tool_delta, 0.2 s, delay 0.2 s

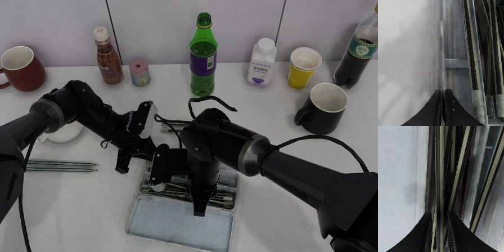R 14 662 276, -3 100 -1, 10 1 99, 13. L -81 684 367, 65 75 -15, -20 -2 -98, 2. Camera 713, -1 84 55, 100 1 0

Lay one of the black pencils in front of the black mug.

R499500508500500500499 L500500500500500500498
